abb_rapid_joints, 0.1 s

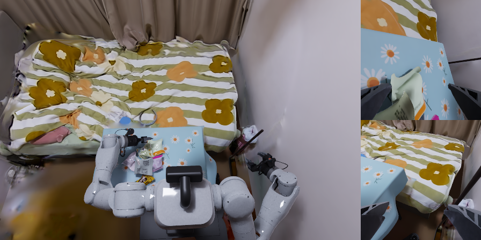R joints -131 -75 151 -121 10 29 72, 250 -413 241, 75 31 -58, 37 -93 -2, 79. L joints 79 -47 -73 -73 -54 53 -43, 428 205 98, 30 -78 -55, -25 -62 74, 79. Camera -113 29 1383, 47 -3 -88, -3 -100 2
T_ROB_R: MoveAbsJ [-131.1,-75.1,151.2,-121.4,10.5,28.6,71.7], vmax, fine, tool0;
T_ROB_R: g_MoveTo 78.8;
T_ROB_L: MoveAbsJ [79.3,-47.2,-72.9,-73.3,-54.0,53.1,-43.3], vmax, fine, tool0;
T_ROB_L: g_MoveTo 78.8;

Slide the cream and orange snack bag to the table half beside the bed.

T_ROB_L: MoveAbsJ [74.2,-44.8,-65.9,-69.0,-57.5,55.9,-40.5], vmax, fine, tool0;
